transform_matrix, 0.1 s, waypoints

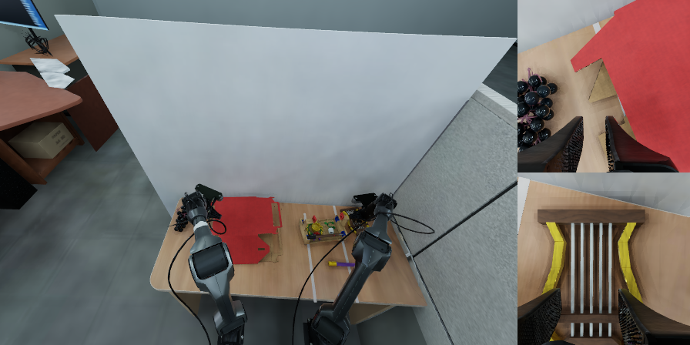R 465 -393 36, 25 7 -97, 24 -97 -1, 48. L 374 327 130, 40 5 -92, -26 -95 -17, 21. Camera -120 79 924, 69 3 -72, 8 -100 3
right matrix: 0.938 0.242 0.250 0.465 0.232 -0.970 0.070 -0.393 0.259 -0.008 -0.966 0.036; gripper: 0.048
left matrix: 0.879 -0.263 0.397 0.374 -0.307 -0.950 0.051 0.327 0.364 -0.167 -0.916 0.130; gripper: 0.021

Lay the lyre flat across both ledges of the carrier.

right matrix: 0.937 0.242 0.250 0.464 0.233 -0.970 0.068 -0.393 0.259 -0.006 -0.966 0.036; gripper: 0.049
left matrix: 0.881 -0.213 0.423 0.376 -0.247 -0.969 0.027 0.390 0.404 -0.129 -0.906 0.131; gripper: 0.020
